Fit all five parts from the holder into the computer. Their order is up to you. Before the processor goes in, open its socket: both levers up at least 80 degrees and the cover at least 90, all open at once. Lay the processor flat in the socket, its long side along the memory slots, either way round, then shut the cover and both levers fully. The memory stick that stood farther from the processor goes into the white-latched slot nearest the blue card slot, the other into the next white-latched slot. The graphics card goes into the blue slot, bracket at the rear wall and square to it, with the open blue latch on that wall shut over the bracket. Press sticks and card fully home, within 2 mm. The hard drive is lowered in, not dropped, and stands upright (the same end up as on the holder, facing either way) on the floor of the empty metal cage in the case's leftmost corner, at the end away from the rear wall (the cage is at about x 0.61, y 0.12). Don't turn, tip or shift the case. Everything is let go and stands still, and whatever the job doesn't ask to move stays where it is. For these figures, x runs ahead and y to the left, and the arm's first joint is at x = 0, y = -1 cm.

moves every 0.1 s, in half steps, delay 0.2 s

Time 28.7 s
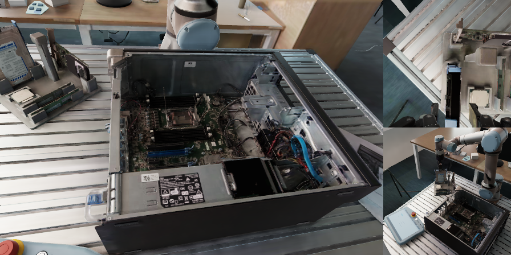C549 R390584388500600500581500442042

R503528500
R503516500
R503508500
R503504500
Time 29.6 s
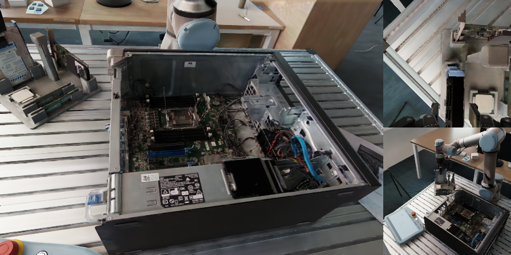C549 R390591388500600501581500442042

R500500500500500500460
hold
R500500500500500500470
R500500500500500500475
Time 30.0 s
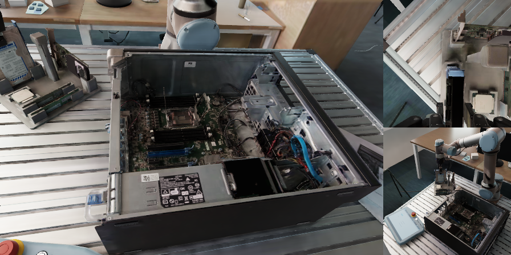C549 R390591388500600501581500442030

R500500500500500500475
R500500500500500500475
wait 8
R500488500
R500474500
R500452500
R499428498
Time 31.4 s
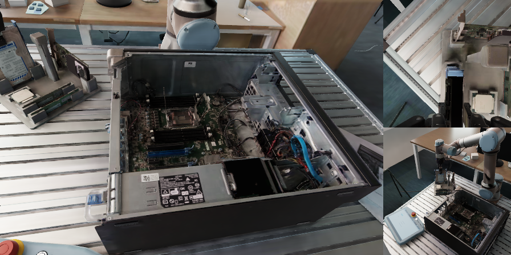C549 R390591388500600501581500442025

R497402500
R499384498
R496350501
R491320502
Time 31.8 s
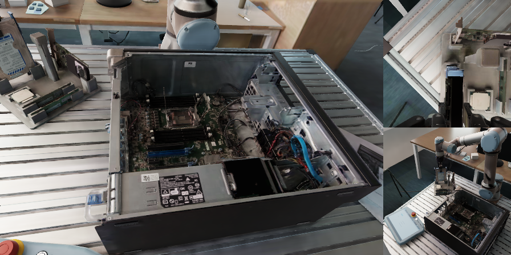C549 R390586388501600501581500442025

R497294500
R502274499498504501490
R553304475498508501490
R601340451498512501490
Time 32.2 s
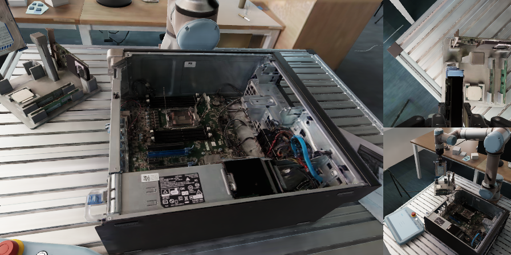C549 R390565388501600501581500442025

R647398428498518501490
R677446411500522503490
R693474405500524503490
R702492403500524500490
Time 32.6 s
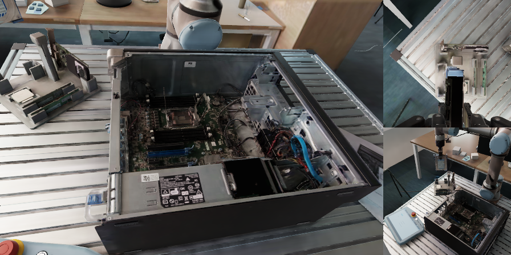C549 R399545384501600501578500438025

R702496403500526500490
R704498402500526500490
R704498402500526500490
R704498402500526500490
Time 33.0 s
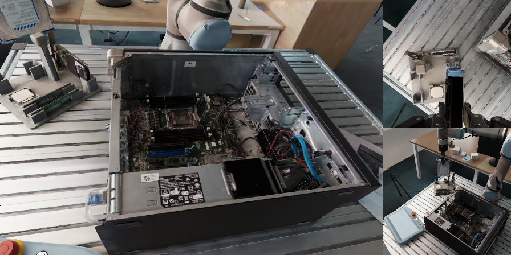C549 R423544372500600501572500430025

R705498403500526500490
R705498403500526500490
R705498403500526500490
R705498403498526501490
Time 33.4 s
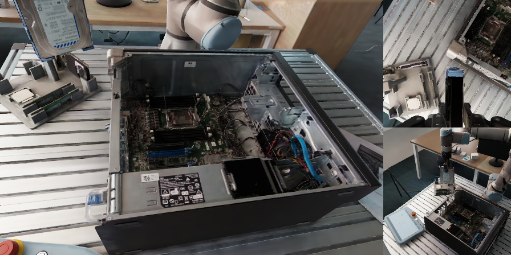C549 R447544359501600501564500423025

R705498403498526501490
R705498403498526501490
R704498402500526500490
R704496399500526500490
